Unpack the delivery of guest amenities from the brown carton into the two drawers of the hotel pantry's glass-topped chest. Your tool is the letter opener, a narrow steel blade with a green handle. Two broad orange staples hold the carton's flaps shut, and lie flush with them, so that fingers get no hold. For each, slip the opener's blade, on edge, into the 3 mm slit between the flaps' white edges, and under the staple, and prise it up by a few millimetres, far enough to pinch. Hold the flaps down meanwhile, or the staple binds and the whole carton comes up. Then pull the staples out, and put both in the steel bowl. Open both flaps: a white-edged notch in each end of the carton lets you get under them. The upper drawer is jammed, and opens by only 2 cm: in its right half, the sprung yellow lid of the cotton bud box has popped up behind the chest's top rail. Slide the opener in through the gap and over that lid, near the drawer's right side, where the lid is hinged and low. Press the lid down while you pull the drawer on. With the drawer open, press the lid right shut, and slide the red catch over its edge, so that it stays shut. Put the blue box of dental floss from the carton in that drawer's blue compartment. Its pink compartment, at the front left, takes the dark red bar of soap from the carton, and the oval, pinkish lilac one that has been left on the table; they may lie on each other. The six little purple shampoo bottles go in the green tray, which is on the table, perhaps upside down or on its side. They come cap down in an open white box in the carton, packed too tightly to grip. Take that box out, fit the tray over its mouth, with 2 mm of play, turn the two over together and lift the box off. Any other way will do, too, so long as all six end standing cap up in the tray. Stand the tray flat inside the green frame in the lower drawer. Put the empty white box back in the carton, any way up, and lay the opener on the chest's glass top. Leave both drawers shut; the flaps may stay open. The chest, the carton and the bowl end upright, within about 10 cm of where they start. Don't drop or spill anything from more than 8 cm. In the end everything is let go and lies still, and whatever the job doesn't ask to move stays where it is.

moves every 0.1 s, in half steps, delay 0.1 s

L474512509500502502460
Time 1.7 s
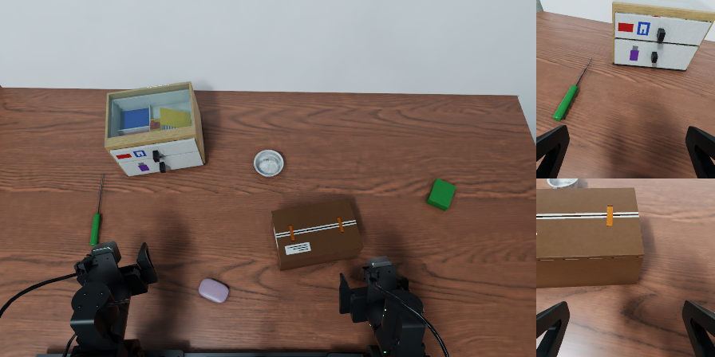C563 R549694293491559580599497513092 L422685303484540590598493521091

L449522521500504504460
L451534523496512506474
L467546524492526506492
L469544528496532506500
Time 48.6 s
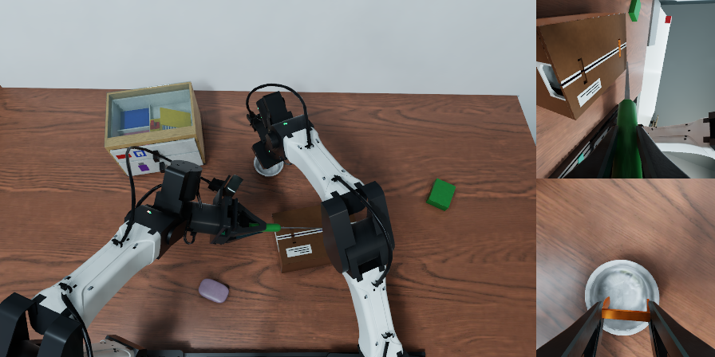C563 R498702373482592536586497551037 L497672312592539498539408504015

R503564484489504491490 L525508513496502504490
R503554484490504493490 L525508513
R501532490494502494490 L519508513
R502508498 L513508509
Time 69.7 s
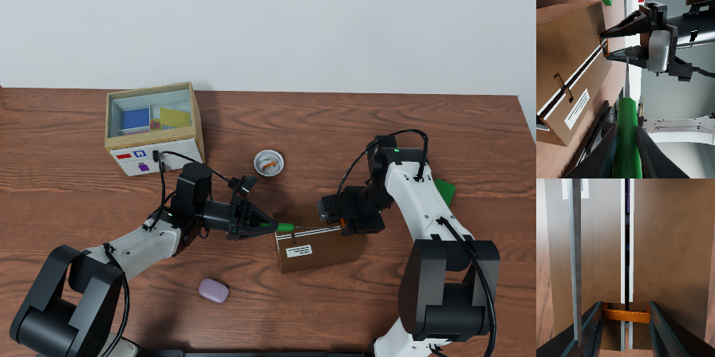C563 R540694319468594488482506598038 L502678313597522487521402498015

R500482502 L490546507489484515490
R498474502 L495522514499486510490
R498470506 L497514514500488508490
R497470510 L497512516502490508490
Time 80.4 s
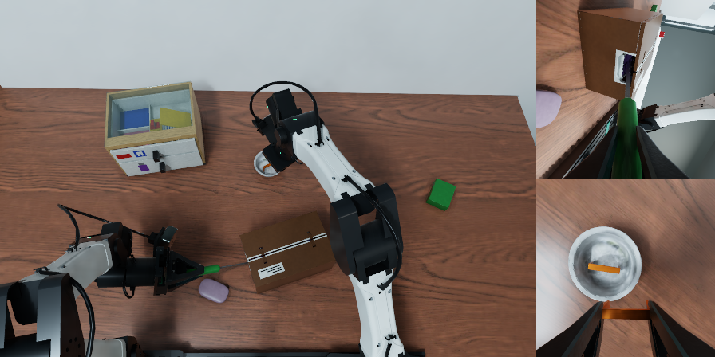C563 R505700370488594531580490560037 L464691294595530508527406521015

R437518519497520514490 L503492550532504490490
R446518507497512514490 L501486548532502494490
R458520494495506514490 L498482544532500496490
R462520492495502514490 L498480540530500498490
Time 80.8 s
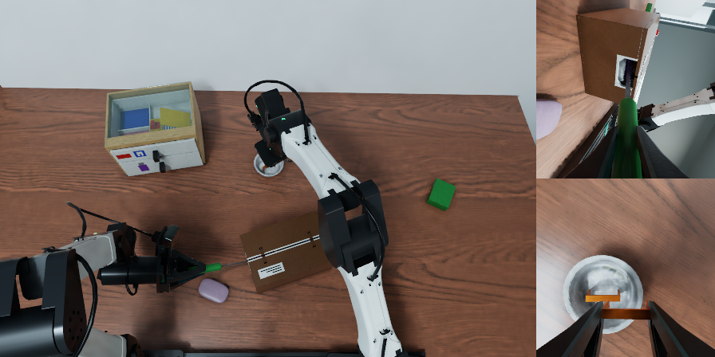C563 R502703375492593535586489550037 L464693295596526507524405519015

R459524488495500514490 L498480540528500498490
R461532482491498513490 L498478540526500497490
R463538478489496513490 L498478538526500497490
R463542476489496511490 L498480534522498497490
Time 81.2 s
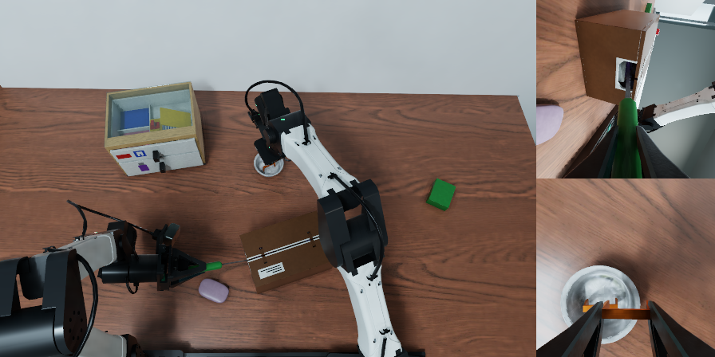C563 R501703377492592538587488548037 L464693296596526507525405517015

R463538474489496511490 L499480524516496493490
R463532474489494511490 L501480514510496491490
R463526474489494513490 L501482510506498494490
R463524476489494513490 L503482510506498494490
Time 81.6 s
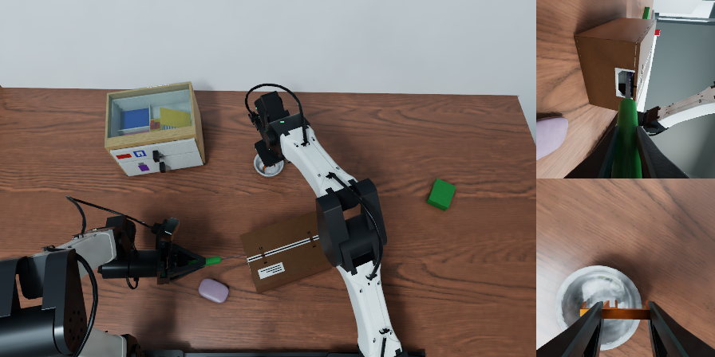C563 R502705377492592537587488547037 L463693299596527508526404510015

R463524474489494513490 L502482508506498494490
R461522476489494513490 L502484504504498492490
R465520478491494511490 L502484504502498492490
R473514483493496510490 L504484504502498492490
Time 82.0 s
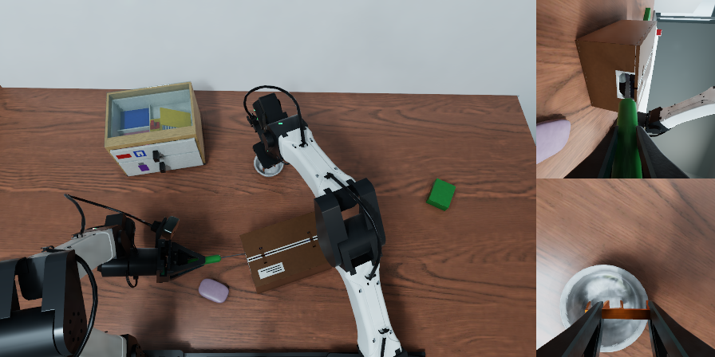C563 R500707375491593536587490548037 L463693300595528509528404508015

R483506491494498508490 L504486504504498492490
R492500498498500506490 L502490502502498494490
L502494500
L502496500
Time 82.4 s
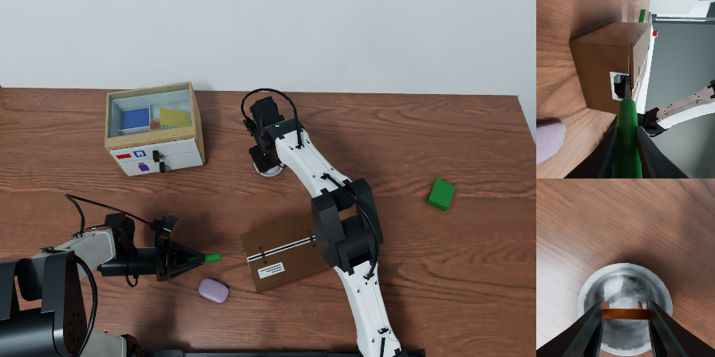C563 R497709373487594533587495550037 L463691300596526510525404507015

hold
R504498502
R504498502
L500502496
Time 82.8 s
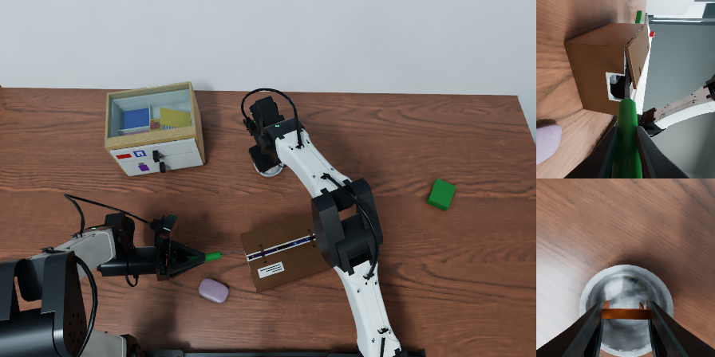C563 R497708374486593533587495550037 L464690301596524510524403506015

L500504496
L500504496
R502496500 L500506496
R500496500 L500504496
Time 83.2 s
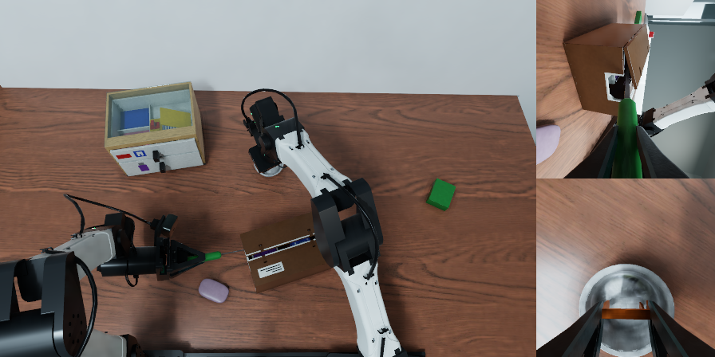C563 R497709373486594533587495550037 L464690301597524510523403506015

R500494502 L500504496
R500494502 L500504496
R500494502500500500514 L500504496
R500494502500498500514 L500504496
R500494502502500500512 L500504496
R500494502 L500504496
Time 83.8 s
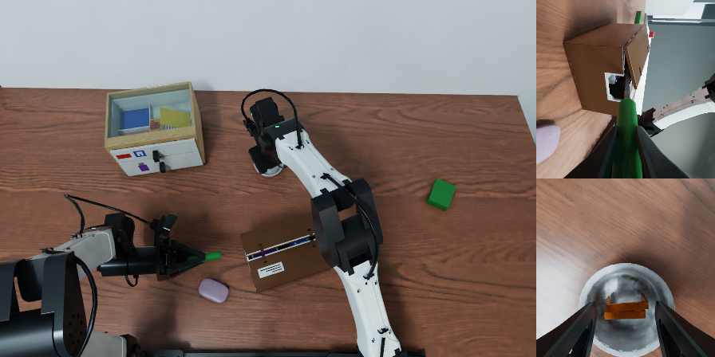C563 R497709373487594532587495550049 L464690301597524510523403507015

R500494502 L500504498
R500494502 L500504498
R500472502 L492494496
R500450500 L486484497
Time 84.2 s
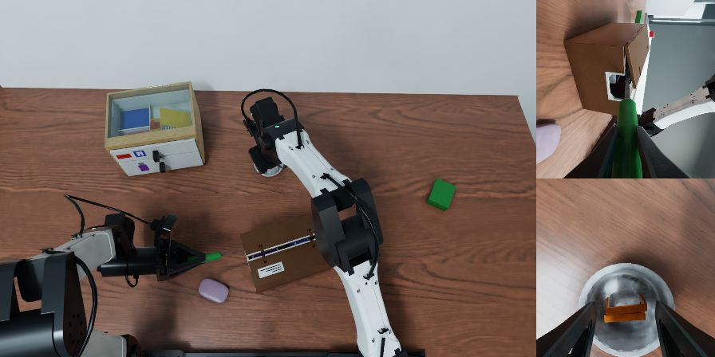C563 R497709373487594532587495550049 L464690300597524510523403508015

R498426504 L480476503508500502490
R493408514508498502500 L473472517518498503490
R493422516508498504500 L469470518518498505490
R493446514508498504500 L465468514518500505490
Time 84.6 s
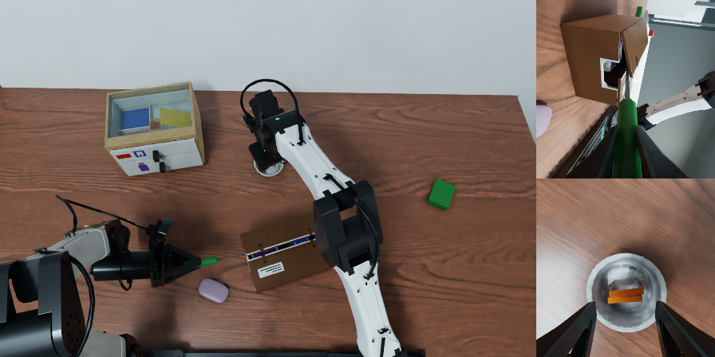C563 R497702372488595530587496550049 L462686297597524509522404515015

R496472508506498502500 L459464514518500507490
R498480504 L453464515523498509490
R498480504 L456466530521498509490
R498480504 L461466548521496509490
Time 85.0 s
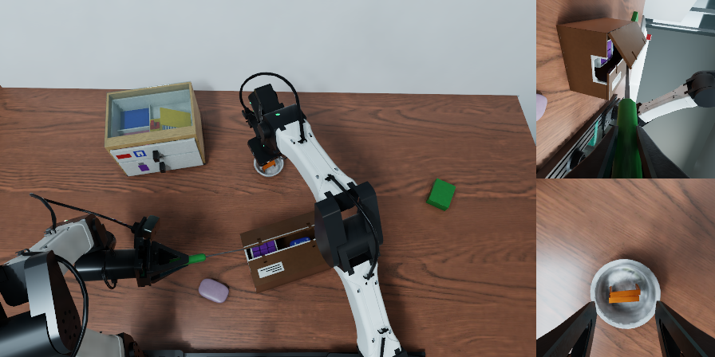C563 R497700373487594531587495550049 L456680297596524512522404515015

R498480504 L466482566516494507490
R498482504 L470498572508490504490
R498480504 L482516533502494500490
R498482504 L494520492496500496490
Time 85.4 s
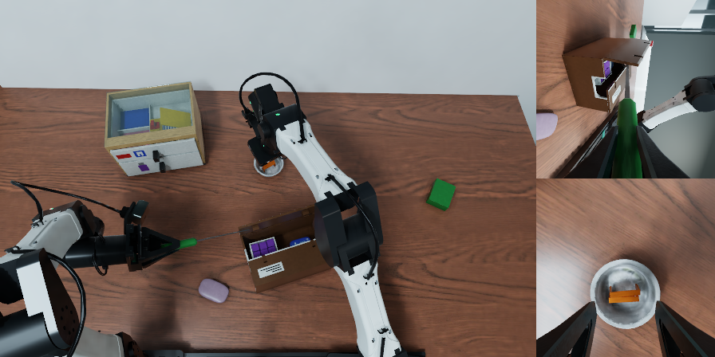C563 R497699373487594531586495550049 L452677305595527516526404507015

R498482504 L504518456496506496490
R498486502 L510522431498512498490
R500492500 L507518446504512502490
L502530466508510504490
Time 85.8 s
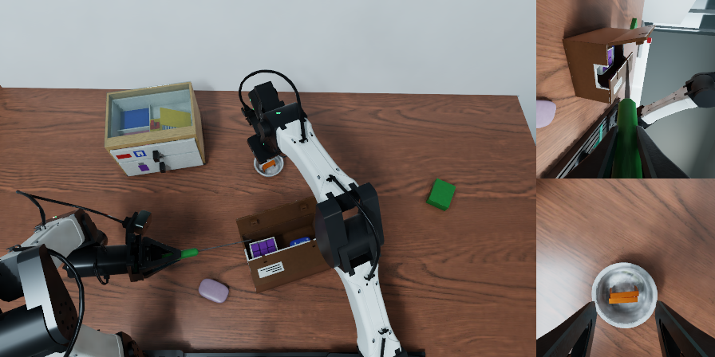C563 R497697374486594533586495550049 L453679299596525514524404511015

R500504498 L499544480508506504490
R500506498 L497556488504504502490
R502506498 L498562492
R502504498 L501542484498504500490
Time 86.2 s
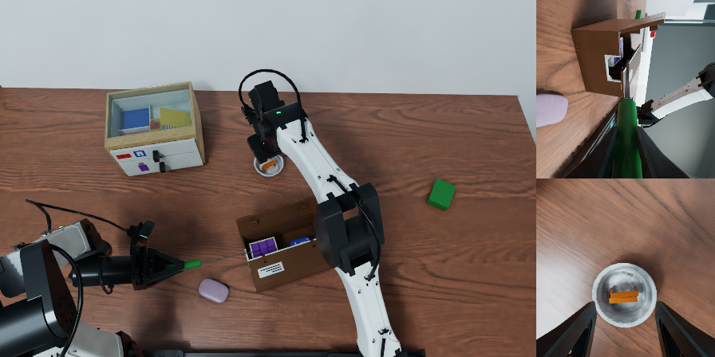C563 R497697374486593533586495550049 L454686295596526511526404506015

R500504498 L505522474
R500504498 L506510468500506500490
R502504500 L508506468502508502490
R502504500 L507482478504508502490
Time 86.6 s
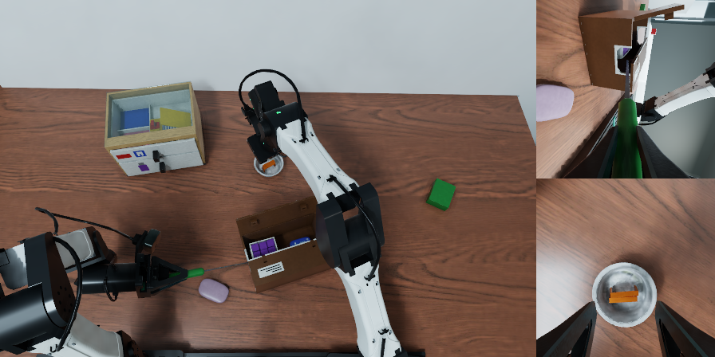C563 R497697374486593533586495550049 L455690292596525510524403508015

R500504500 L509460483504506502490
R500504498 L509448483508506504490
R500504498 L507444484510506505490
R500504500 L509452477521508509490
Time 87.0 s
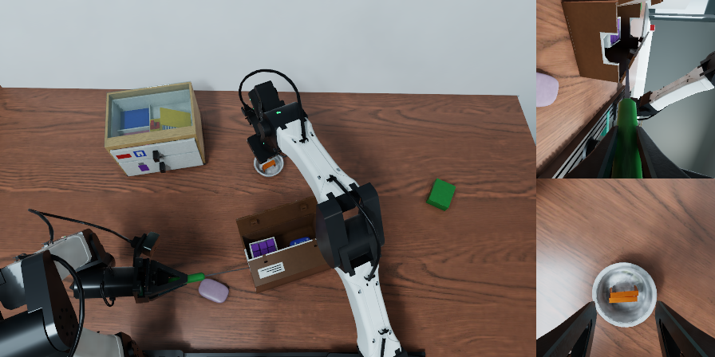C563 R497697374486593533586495550049 L457683287596525508525403508015

R500504500 L510458471533510514490
R500504500 L512468467539510518490
L512476463541510520490
L514488461537510518490
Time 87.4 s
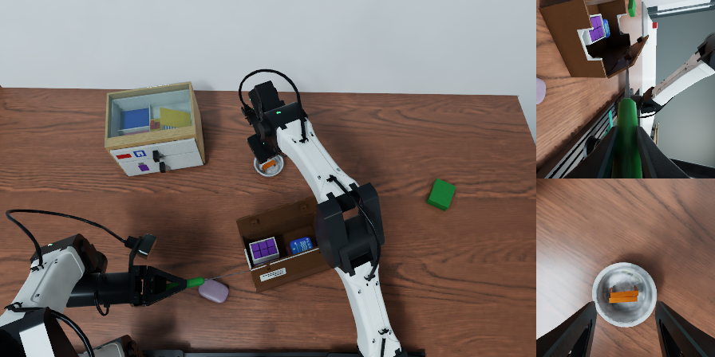C563 R497697374486593533586495550049 L459675283594531511532406490015

L514494463537508518490
L512498463537508518490
L512498465537508518490
L512500465535508518490
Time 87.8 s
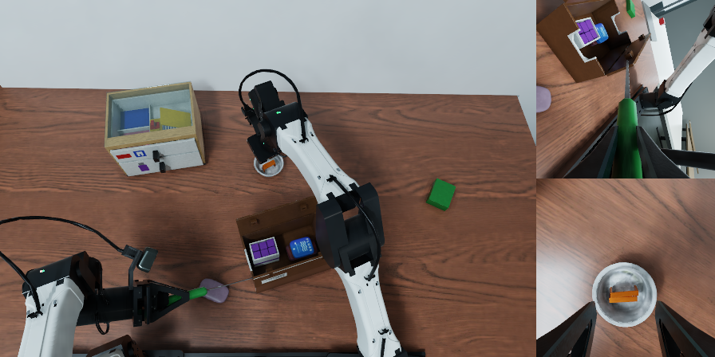C563 R497697374486593533586495550049 L461673278591537517541414470015

L512500465533508518490
L509502473521508513490
L507506478510506507490
L507510480502506504490
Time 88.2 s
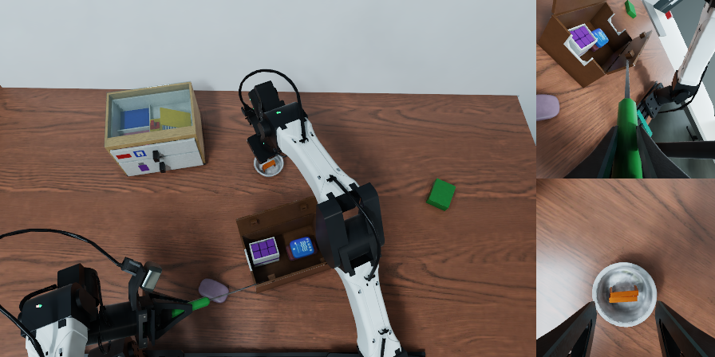C563 R497697374486593533586495550049 L463672272587543523548427451015

L507512478502506504490
L507510480502506502490
L505510482502506502490
L505508482502506504490
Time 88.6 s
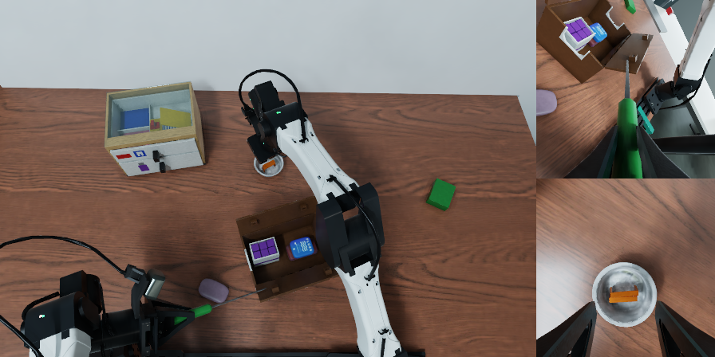C563 R497697374486593533586495550049 L464674269587543523549429449015

L505508484502506504490
L503506490
L502504492
L500502496
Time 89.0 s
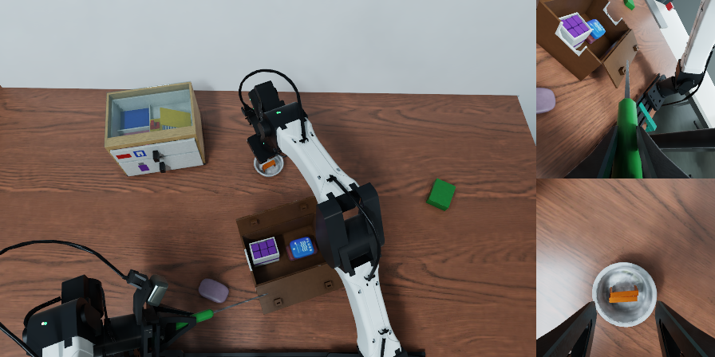C563 R497697374486593533586495550049 L465675267587544523549431446015

hold
hold
hold
hold
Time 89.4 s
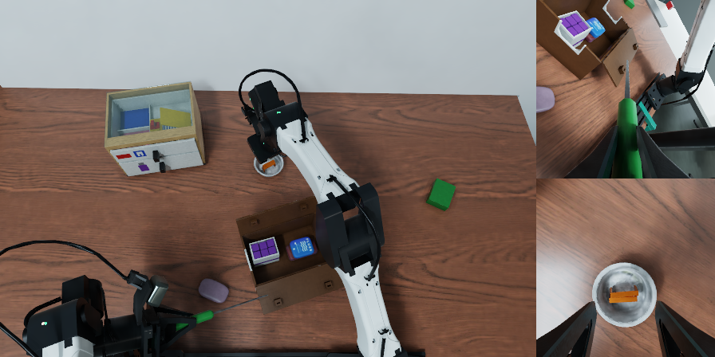C563 R497697374486593533586495550049 L465675267587545522549431446015

hold
hold
hold
hold
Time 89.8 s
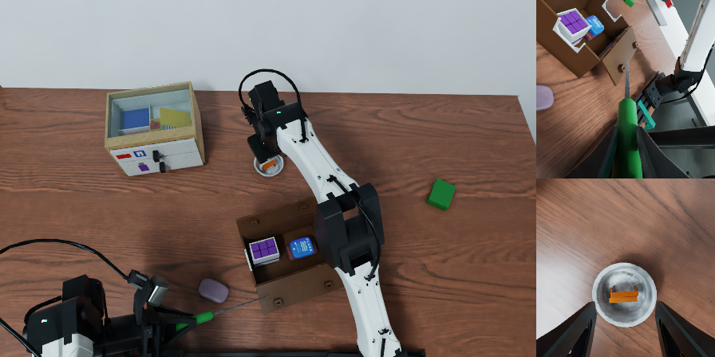C563 R497697374486593533586495550049 L465675267587545521548431447015

hold
R494500494512504505495 L497474516510490499490
R487500491525508511495 L492448532522482501490
R493494476521508509500 L492440536524480501490
R488468471527510511500 L491422547530474498490
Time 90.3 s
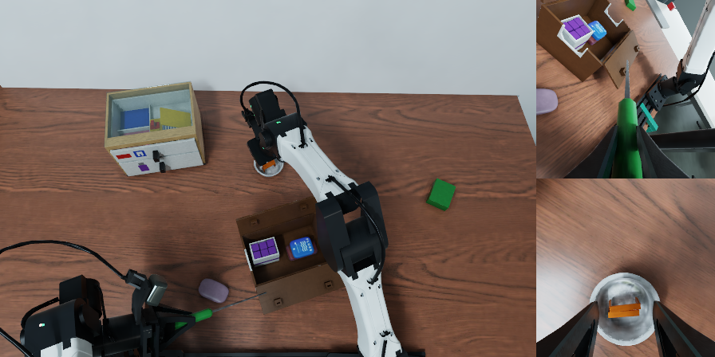C563 R495701374484590539587494549045 L464673268586545525551434445015

R485452479537512514500 L491412549530470496490
R493456478531512510500 L492416544526472495490
R494466472529514510500 L494412540522472491490
R495472476535516512500 L494410540519470489490
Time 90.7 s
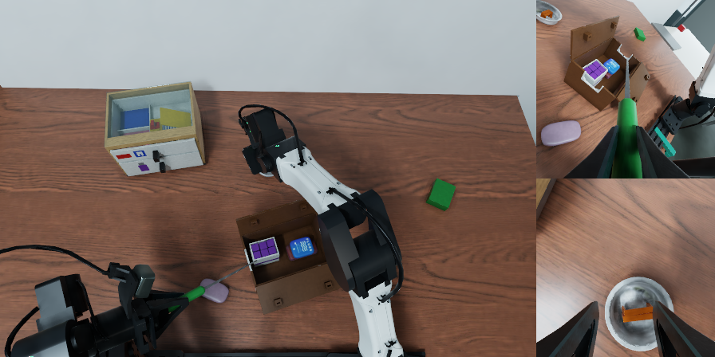C563 R492698372480581555589492545045 L462664276579541544561448440015

R499476474527514511500 L499420526511476487490
R496476472529514510500 L499426526505470488490
R493470476537516514500 L492428542510464495490
R499472476527514511500 L492448530502466494490
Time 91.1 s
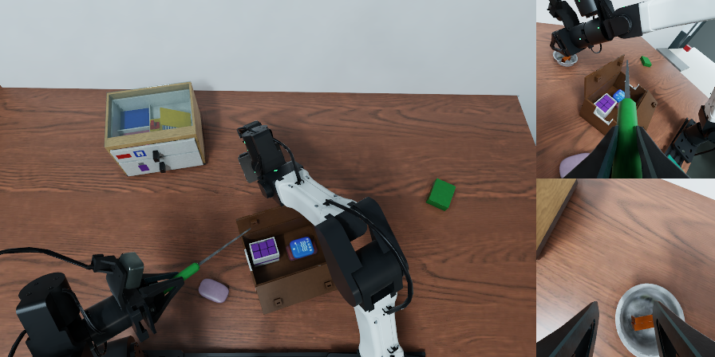C563 R489698371477568570592490539045 L462652282576531557565460436015

R494476470527514511500 L480462545496454496490
R489470475537516514500 L475456559508448504490
R474470465543518516500 L474452574517440511490
R464478456541518516500 L463456588519430515490
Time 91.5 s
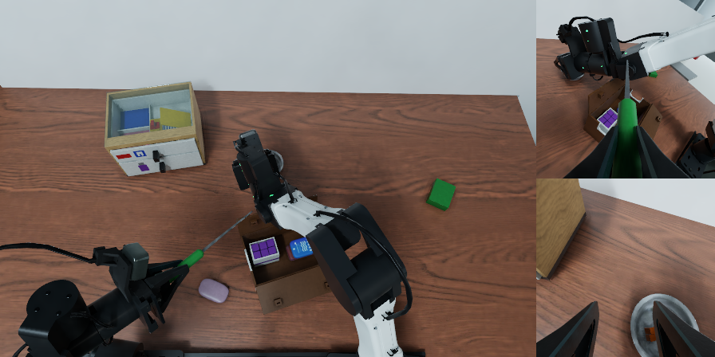C563 R484695368476550583594491533045 L465647286570531564571463440015

R453490454535518512500 L455460589517428515490
R453514454524518507500 L448458583519430515490
R451532455518518503500 L442458579521430515490
R466548458508514498500 L434464574517432511490
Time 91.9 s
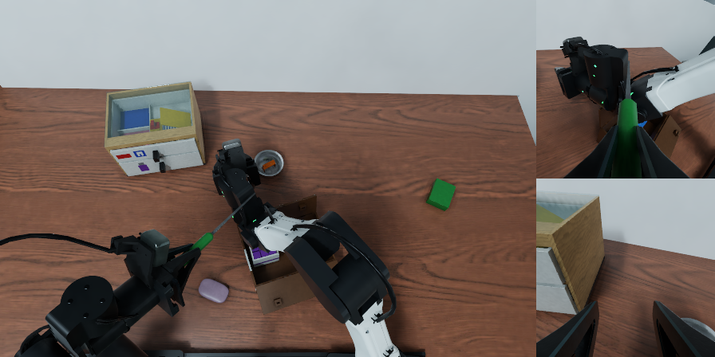C563 R475687365476527593596494526045 L469646292562533571579472445015

R453570452502510494500 L424468576517426511490
R447584451502510492500 L422466580519424513490
R435592447504510492500 L421466588521418517490
R500500500500500500500 L500500500500500500490
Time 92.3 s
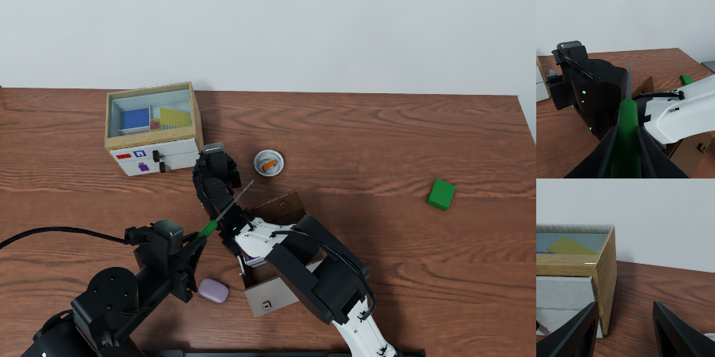C563 R464681363480513597598499521045 L471647299551536578586480453015

R500500500500500500500 L500500500500500500490
R519464511504500506500 L511490489502508494490
R517452509509502510500 L508484500504502494490
R506454500506500508500 L504482502504500494490
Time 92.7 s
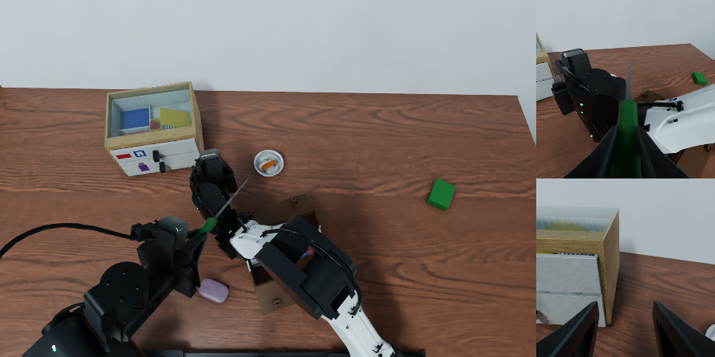C563 R462687362480516597598496521045 L470650300547539579588483456015

R506456500506500508500 L504482502506500494490
R506456500506500508500 L504482502506500494490
R506456500506500508500 L502482502506500494490
R506460500506500506500 L502486502
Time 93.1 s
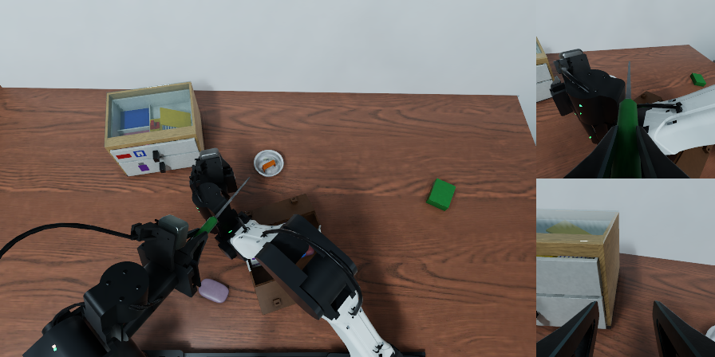C563 R462686362480515597598497521045 L471649300547538579588482456015

R506474500 L500488500
R506494500 L498492500
R506506500 L496494502
R506508500 L496494502
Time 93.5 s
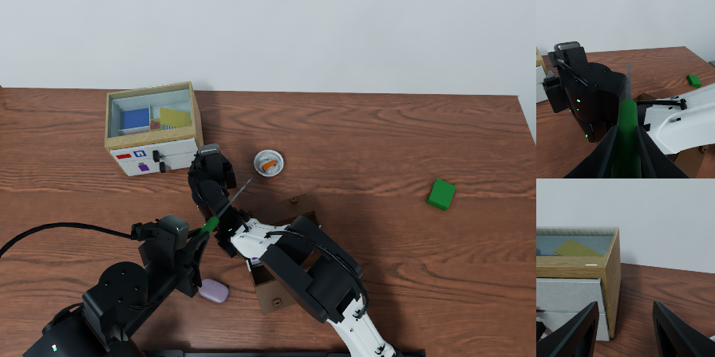C563 R462681362479512597598500521045 L471648300549537579587481454015

R506508500 L496494502
R504506500 L496494502
R502504500 L494494502
L494496502
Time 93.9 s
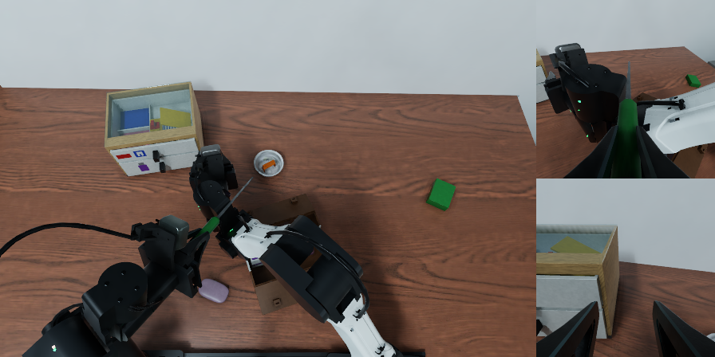C563 R463682362480512597598499521045 L472648300550537579587481454015

L496496502
L496498502
L496498504
R473508487504502502500 L496488504
R449516475510504503500 L496476502
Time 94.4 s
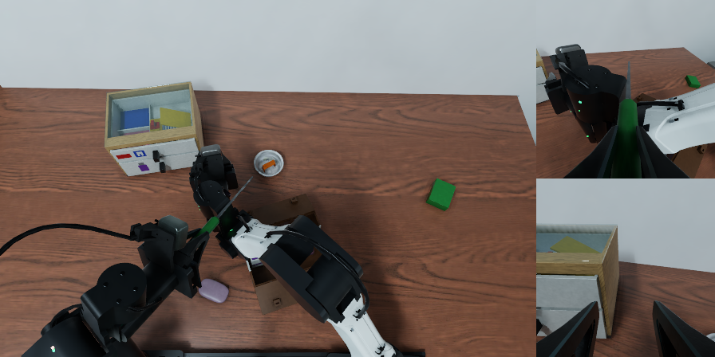C563 R463682362480512597598499521045 L471648300550536579587481454015

R438524473512506503500 L498472502
R418546470510506497500 L496466504498496502490
R416554475510510495500 L500462504498498502490
R429548482508512496500 L504464502
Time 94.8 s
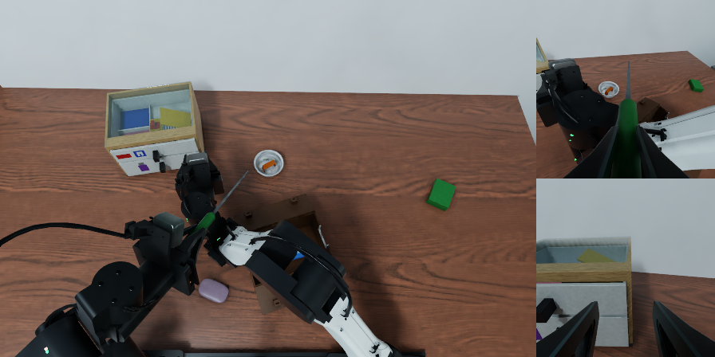C563 R454680359480502598598502520045 L470644301547536581588483457015

R427542484508512496500 L499476516498490504490
R421536488510512497500 L492490529496480508490
R431536492508510498500 L492496529496480508490
R427542490506508496500 L488500531496476508490
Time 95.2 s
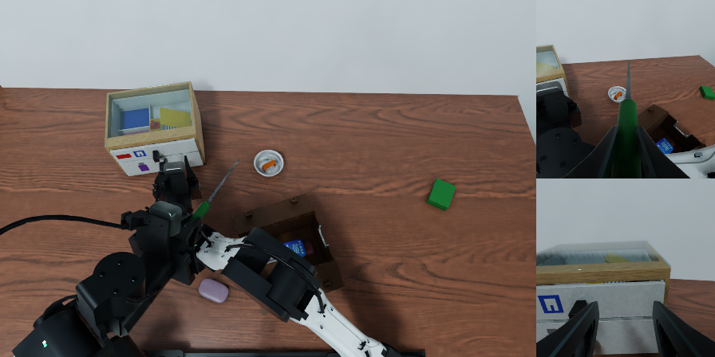C563 R442681357484494599599503516045 L469641304538537585592486464015

R421542490508510496500 L486496533498472508490
R431540492506508496500 L490496529498476506490
R455546486502504492500 L488500535498472508490
R479546489497504490500 L484500541498468508490
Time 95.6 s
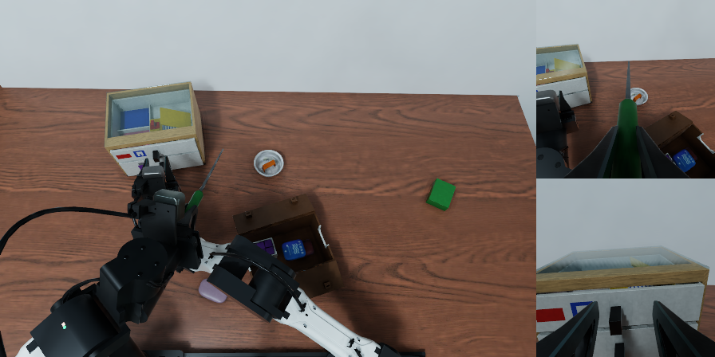C563 R431682357488488598599504513045 L466642310523540589597491479015

R488540493496502492500 L485506553496460508490
R488540495496502494500 L483512557494456506490
R488540495496500494500 L481524563490454503490
R486540495496500494500 L483534563486454499490
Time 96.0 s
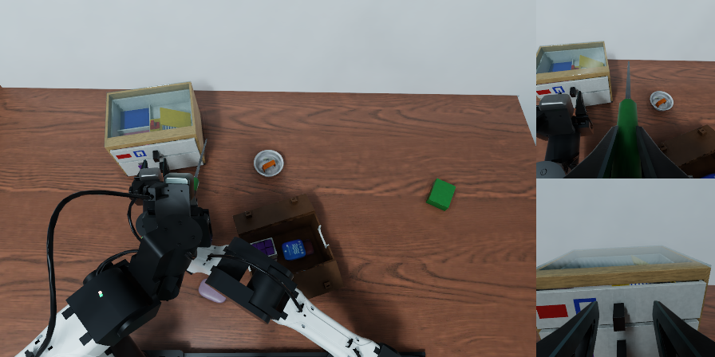C563 R431682356488488599599503512045 L465645318504543590600499497015

R490538495496500494500 L484520543492466494490
R492528492 L490524537491474490490
R494510492 L490524533491478490490
R496498496 L494532534489480491490
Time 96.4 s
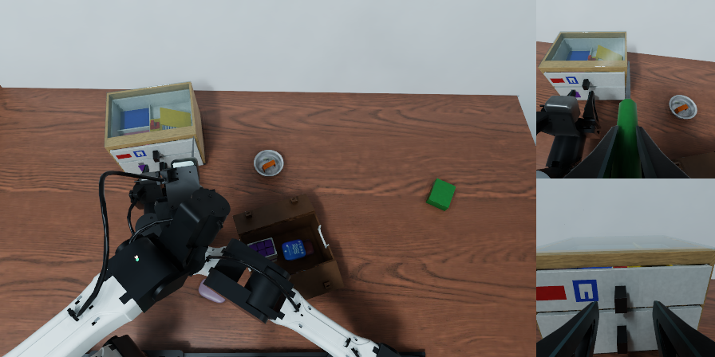C563 R430687356489490599599500511045 L462652327484549586598501518015

R498494500 L498532528490484493490
L499518518492490492490
L501514514494494492490
L501514512496496494490
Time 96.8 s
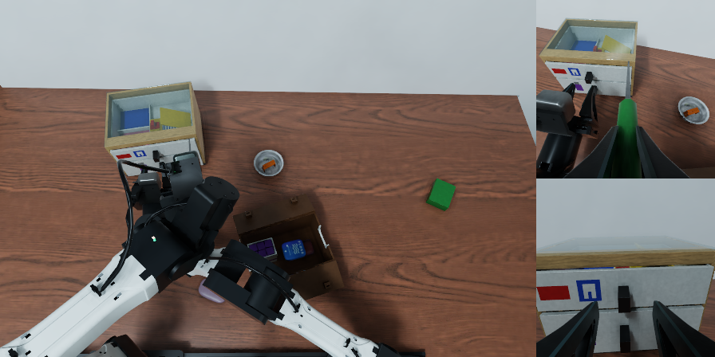C563 R429687355488490599599501512045 L461657331478553582597500525015

L503520512494498494490
L505522512494500494490
L505524510494500494490
L505528510494502494490
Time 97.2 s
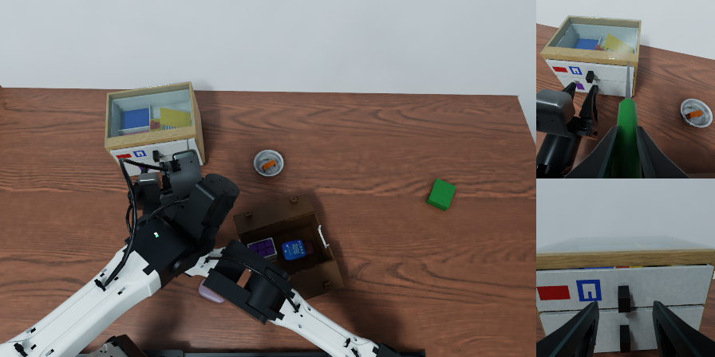C563 R429687355488490599599500512045 L461658332477553581596500528015

L504532508492502496490
L504534504490504497490
L504536500488504499490
L504532498488504499490
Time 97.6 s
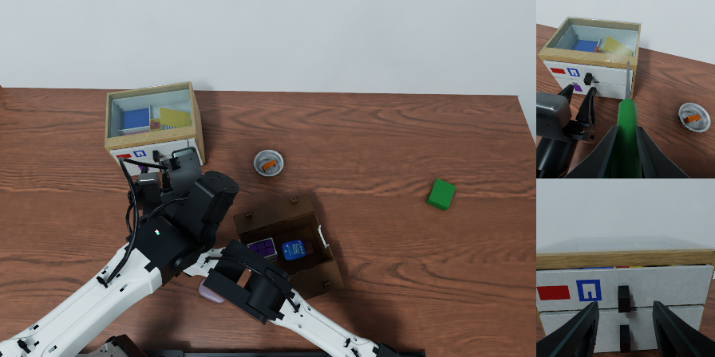C563 R429687355488490599599500512045 L461658334477552582596498529015

L504532498490504499490
L504532498490504499490
L504532498490504499490
L504526498490504499490
L504516498494502498490
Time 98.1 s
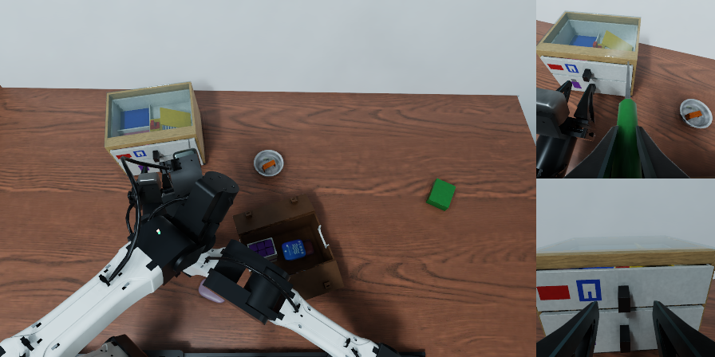C563 R429687355488490599599500512045 L461660334478555581596498528015

L502508498
L500506498
L498504498
hold
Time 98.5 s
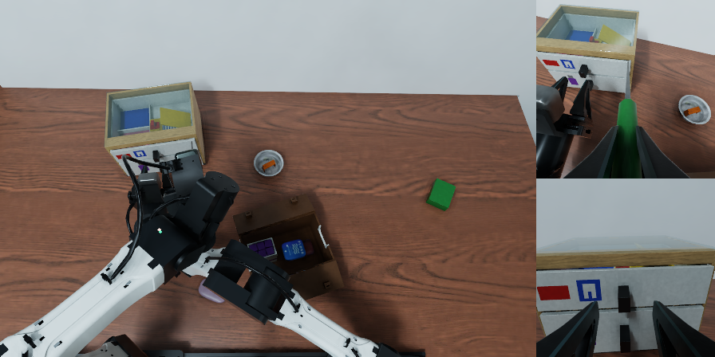C563 R429687355488490599599501512045 L462661334479556580596498527015

hold
hold
R497508514500500498500 L496504500504500504490
R493518526498500496500 L496508502506500506490
R493520522 L496504502506500506490
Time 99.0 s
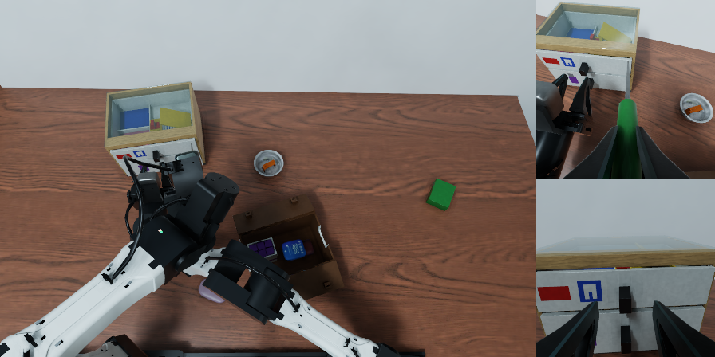C563 R429687356488490599599500512045 L461663333479557580596498527015

R498526528 L494496502508498508490
R500526532498500496500 L494494504510498507490
R500522532 L496494504511500509490
R499516524 L496492502511500509490
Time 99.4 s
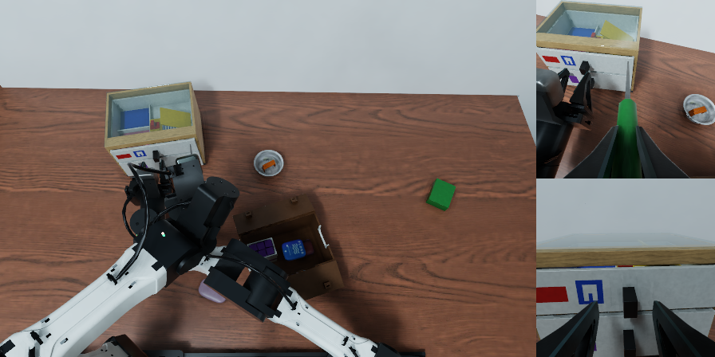C563 R427689359489492599599499511045 L461665334477555581596498528015

R499514522 L498492500509500510490
R497512520 L498492500509500510490
R497512524 L498490502510500507490
R499514526 L498492502510500507490
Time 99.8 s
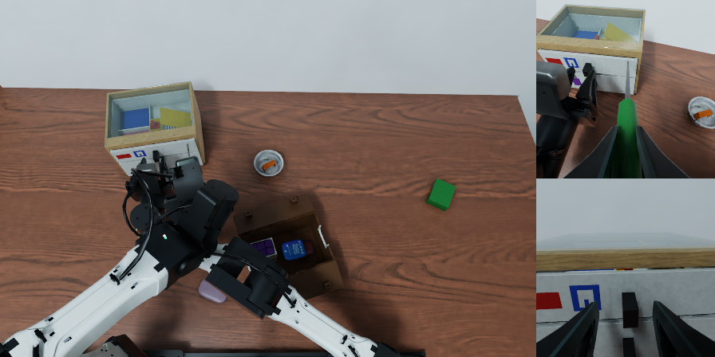C563 R427689362490492599599499510045 L460666334476553581596500529015

R501514522 L498490500508502508490
R501514516 L500488500506502508490
R499514510 L502484500506502506490
R498514508 L502482500506502506490
